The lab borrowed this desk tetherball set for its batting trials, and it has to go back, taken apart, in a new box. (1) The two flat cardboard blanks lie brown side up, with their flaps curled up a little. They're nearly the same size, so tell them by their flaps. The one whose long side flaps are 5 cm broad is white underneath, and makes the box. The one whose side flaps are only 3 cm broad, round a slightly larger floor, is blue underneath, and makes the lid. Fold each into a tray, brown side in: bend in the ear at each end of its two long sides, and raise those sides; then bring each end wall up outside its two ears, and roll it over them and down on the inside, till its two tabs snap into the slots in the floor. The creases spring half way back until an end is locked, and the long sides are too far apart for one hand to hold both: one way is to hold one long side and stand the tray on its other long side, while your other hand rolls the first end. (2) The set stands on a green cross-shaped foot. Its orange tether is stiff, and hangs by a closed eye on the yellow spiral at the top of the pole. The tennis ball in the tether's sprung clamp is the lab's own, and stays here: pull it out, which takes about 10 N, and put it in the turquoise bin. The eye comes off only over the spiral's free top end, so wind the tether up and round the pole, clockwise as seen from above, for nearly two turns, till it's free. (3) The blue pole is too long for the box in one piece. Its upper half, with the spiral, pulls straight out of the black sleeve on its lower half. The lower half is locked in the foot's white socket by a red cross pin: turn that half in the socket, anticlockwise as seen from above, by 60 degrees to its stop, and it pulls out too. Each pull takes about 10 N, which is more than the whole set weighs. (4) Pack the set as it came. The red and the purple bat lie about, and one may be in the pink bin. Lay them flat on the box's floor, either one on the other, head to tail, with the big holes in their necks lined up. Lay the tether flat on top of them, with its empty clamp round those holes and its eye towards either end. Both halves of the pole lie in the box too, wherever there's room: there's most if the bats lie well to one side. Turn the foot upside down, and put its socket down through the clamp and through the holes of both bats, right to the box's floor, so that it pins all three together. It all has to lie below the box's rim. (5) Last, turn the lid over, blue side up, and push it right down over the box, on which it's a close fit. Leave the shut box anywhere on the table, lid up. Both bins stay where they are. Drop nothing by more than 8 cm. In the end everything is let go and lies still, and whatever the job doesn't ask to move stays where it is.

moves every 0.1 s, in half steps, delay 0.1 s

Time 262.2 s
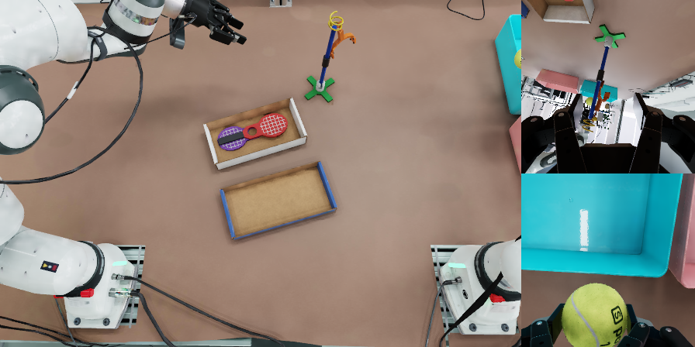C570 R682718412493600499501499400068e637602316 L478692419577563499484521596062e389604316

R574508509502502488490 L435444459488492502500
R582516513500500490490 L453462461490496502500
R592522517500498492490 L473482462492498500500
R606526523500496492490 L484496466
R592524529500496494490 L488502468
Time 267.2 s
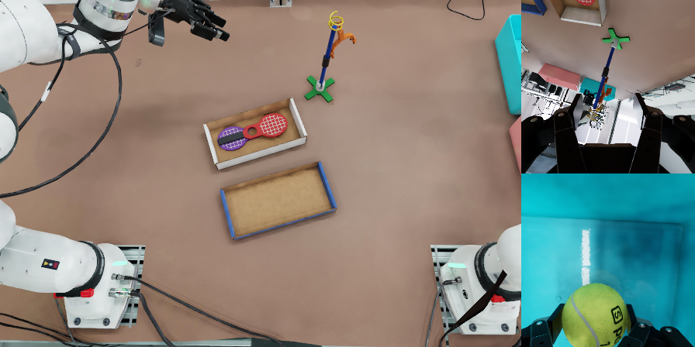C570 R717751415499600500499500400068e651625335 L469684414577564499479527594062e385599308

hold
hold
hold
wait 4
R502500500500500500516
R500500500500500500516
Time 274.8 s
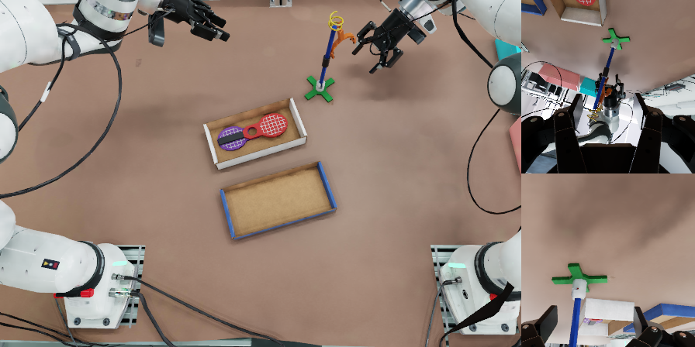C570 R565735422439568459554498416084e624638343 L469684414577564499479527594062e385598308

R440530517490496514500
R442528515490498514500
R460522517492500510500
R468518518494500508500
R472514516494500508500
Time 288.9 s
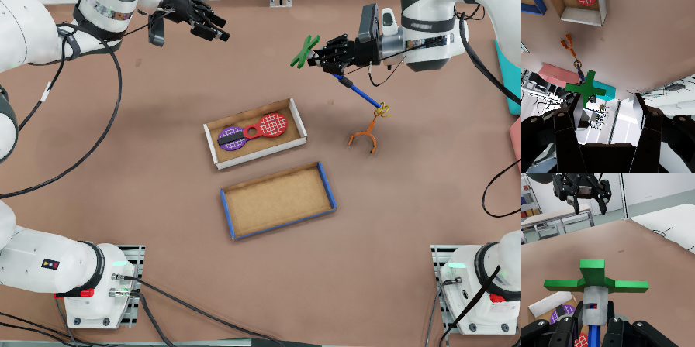C570 R523700404408537515523517596029e626601313 L469684414577564499479527594062e385598308

R490472496552488485490
R488472498552490485490
R480474514542492491490
R476476524532496492490
R472476532522498496490
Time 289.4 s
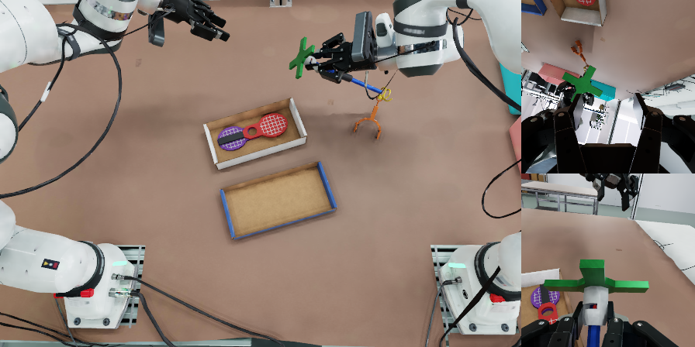C570 R521702403411541518514486598029e624600311 L469684414577564499479527594062e385598308

R471476542516500500490
R469476546510502502490
R471480548506502504490
R471482546504502504490
R471484546
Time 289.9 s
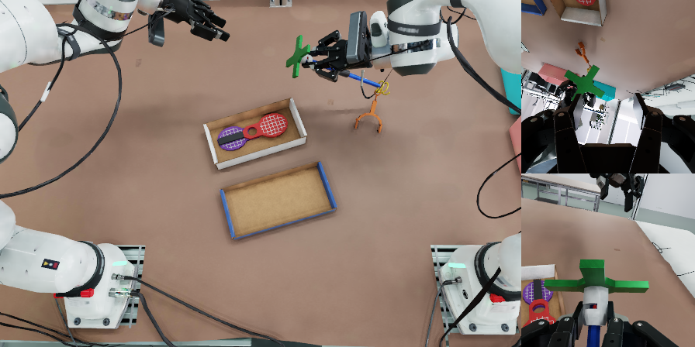C570 R519702405411541520512480597029e623601312 L469684414577564499479527594062e385598308

R473484544
R475484540
R478482534
R482480530
R484478526
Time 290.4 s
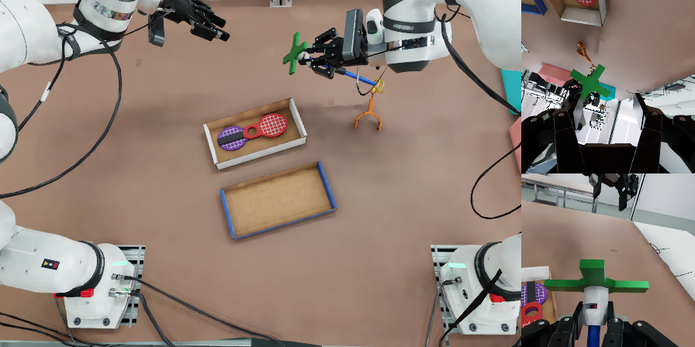C570 R517703409411541520513480597029e622603315 L469684414577564499479527594062e385598308

R486478524
R486478522
R488478522
R488482520
R492490512
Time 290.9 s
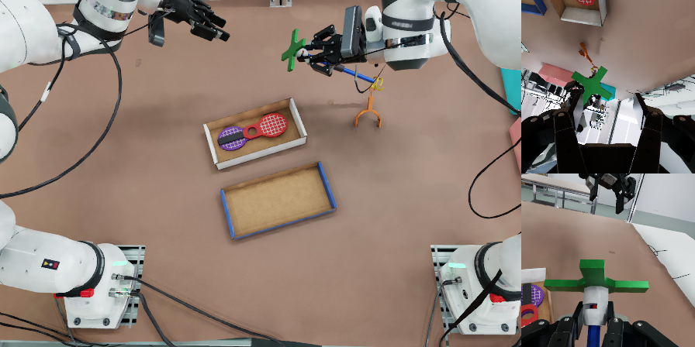C570 R516701410411540521513479597029e621604316 L469684414577564499479527594062e385598308

R496498506
hold
R502504498
hold
hold
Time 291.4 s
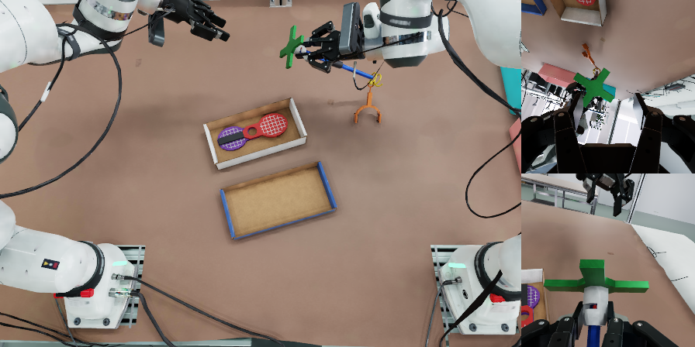C570 R515701412411540521513478597029e621604316 L469684414577564499479527594062e385598308

hold
R500496498
R500496498
R500496498
R500496498 L530498496494496492526
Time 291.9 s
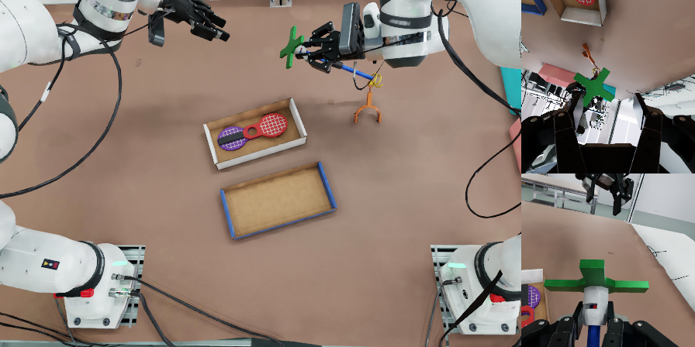C570 R515701412411540521513478597029e621604316 L469684414577564499479527594062e385599308

L560496491486492482526
L564498491484490480524
L578506489482490480510
L584510491480488478500
L576508497482486480500
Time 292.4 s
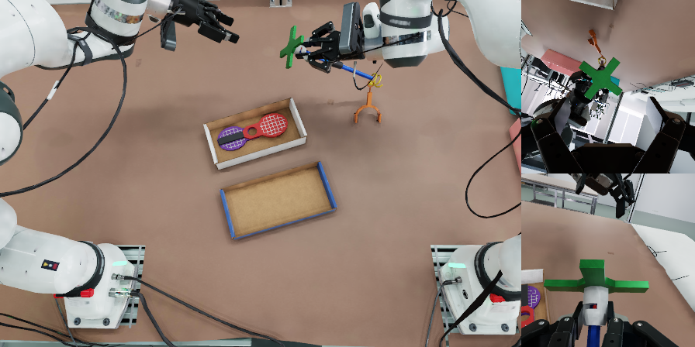C570 R515701412411540521513478597029e621604316 L478683412583556497479535591088e387599309

L576516503486488486500
L570522509490490490500
L566522511492492492500
L552516515494492494500
L544516517496492498500
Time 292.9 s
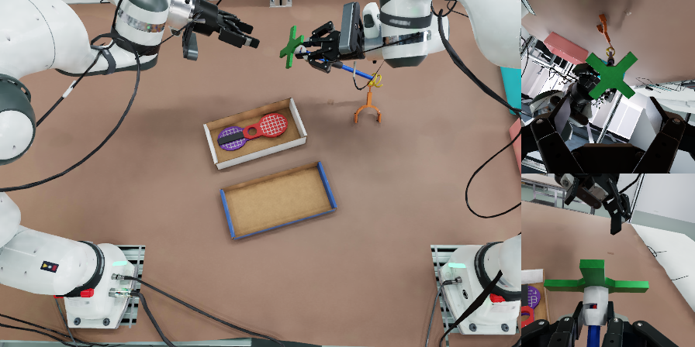C570 R515701412411540521513478597029e621604316 L491686409587548497479544587088e389602312

L538514519498494498500
L534512516498494498500
L532512514498494498500
L530512514498494498500
R502502498 L530512514498494500500
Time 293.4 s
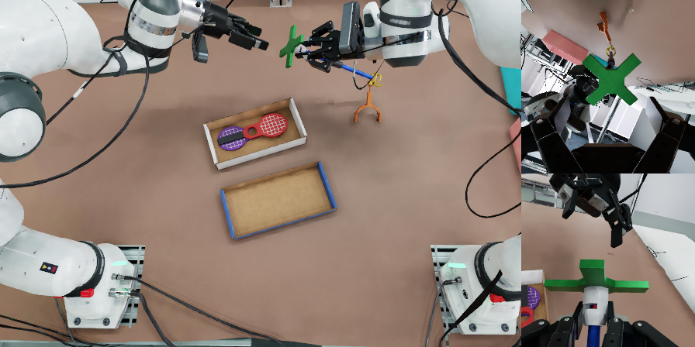C570 R515700412411540521513478597029e621604316 L496688409588548497479545587088e392604315

R502502498 L528512514498494500500
R502502498 L528510514498494500500
R502502498 L524508514498494498500
R502502498 L518506514498494498500
R502502498 L514504514498494498500
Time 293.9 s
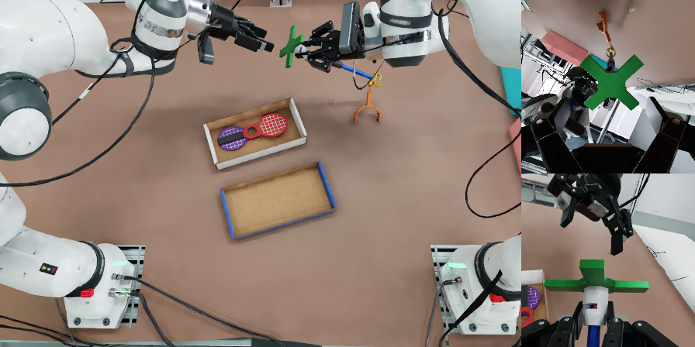C570 R515700412411540521513478597029e621604316 L499690409588548497479545587088e393605316

L510502514498494500500
L510502514498494500500
L510500512
L506502508
L502502504
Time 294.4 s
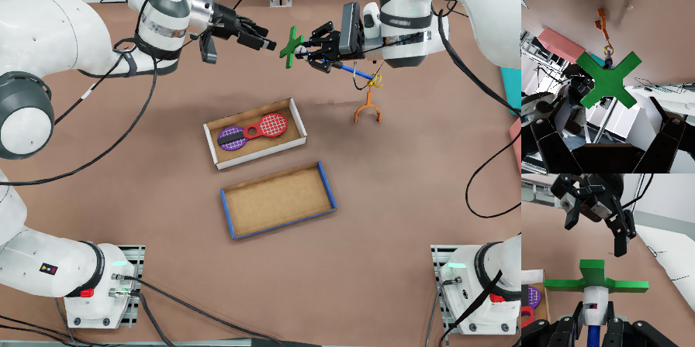C570 R515701412411540521513478597029e621604316 L500690411588548498477545586088e393606317

hold
hold
hold
hold
hold
hold
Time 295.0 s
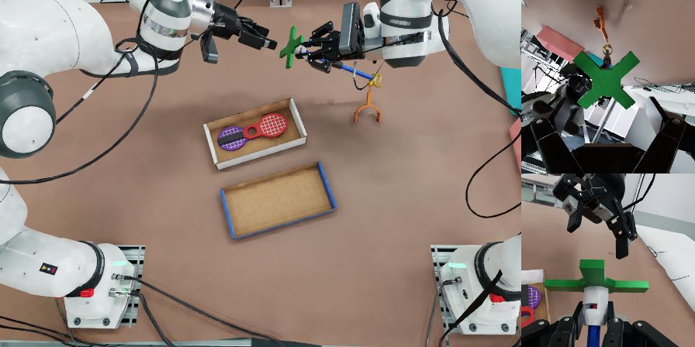C570 R515701412411540521513478597029e621604316 L501691411588548499477546586088e394607317

hold
hold
L516508496502500500492
L532516494502500500492
L530516496502500500493
L536522499
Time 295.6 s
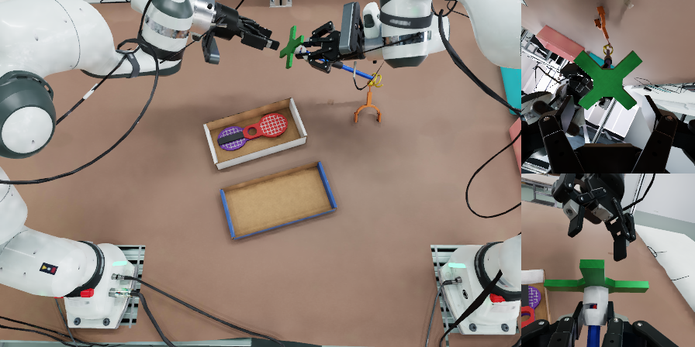C570 R515701412411540521513478597029e621604316 L502691411588548499477546586080e394607317

L538524503
L532520504
L532520506
L528518506
L526516506
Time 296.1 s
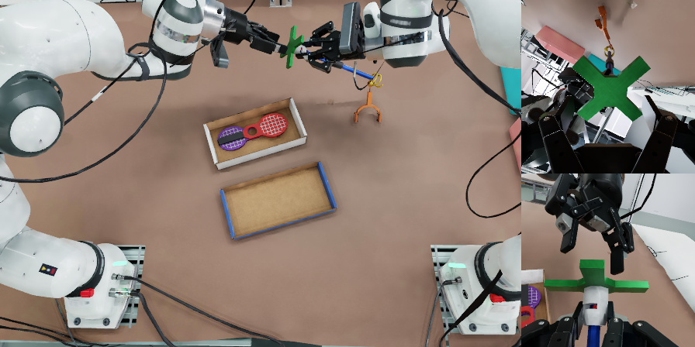C570 R515701412411540521513478597029e621604316 L507694410588548498477546586080e396609319

L522512506
L522512504
L522512504
L524514504
L524516504
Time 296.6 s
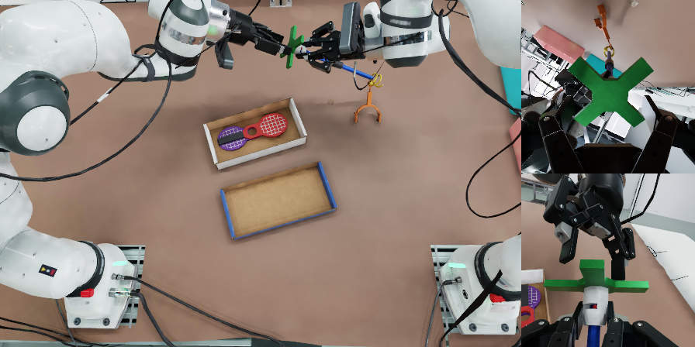C570 R515701412411540521513478597029e621604316 L510695410588548498477546586080e397611320

L518514504
L514510504
L510508504
L508506504
L508506504
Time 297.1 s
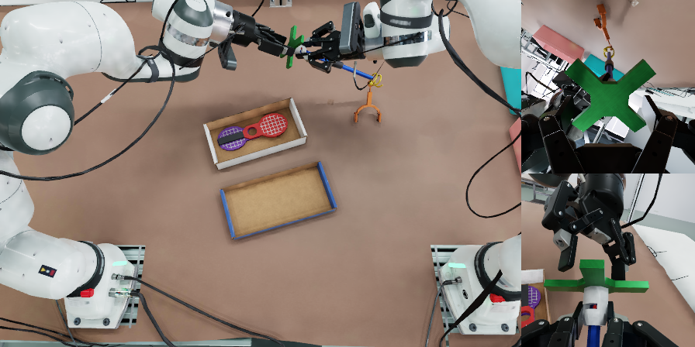C570 R515701412411540521513478597029e621604316 L512696410588547498477546586080e398612321

L508506504
L508506502
L504504502
L502504502
hold
L496500502
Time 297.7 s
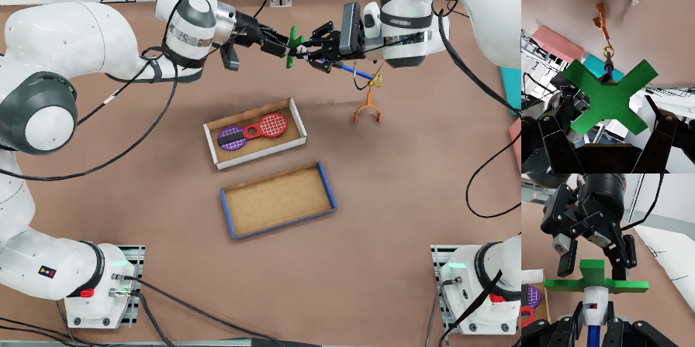C570 R515701412411540521513478597029e621604316 L513697410588548499476546586080e399612321

hold
hold
hold
hold
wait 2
L500498498498502500460
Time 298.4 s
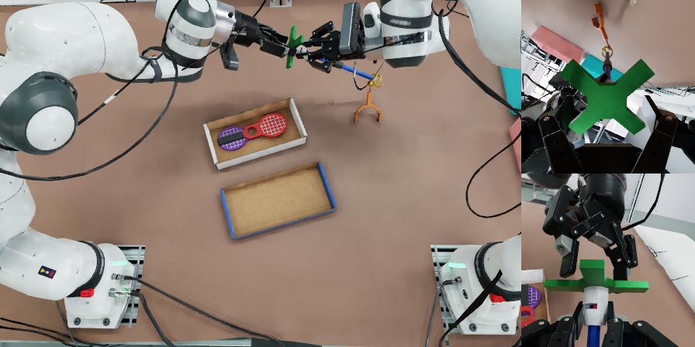C570 R515701412411540521513478597029e621604316 L513697411588548499476545586080e399612322

L498498498500500500460
L498498498498502500460
L500500498498502500460
L498500500500500500460
L498500500500500500460
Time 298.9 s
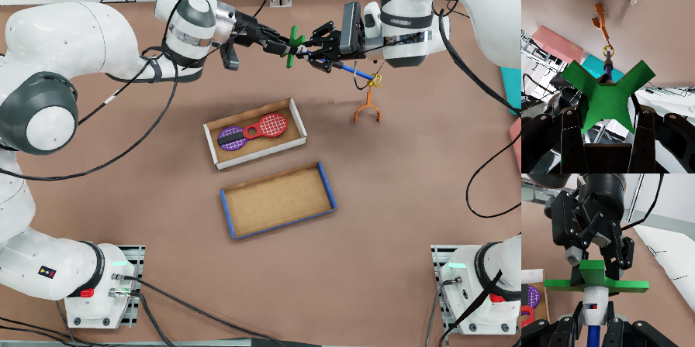C570 R515701412411540521513478597029e621604316 L513697411588548499477545586050e399612321

L498500500500500500460
hold
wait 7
R498500498500500500537
R498500498500500500537
R498500498500500500537
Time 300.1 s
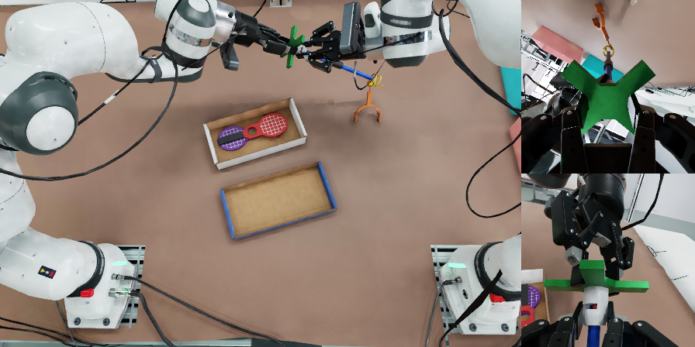C570 R515700412411540521513478597033e621604316 L513697411588548499477545586050e399612322

R504504502500502498529
R510510506500504498516 L504492494
R512514508 L506490494
R512516506 L506490494
R510514506 L506490494
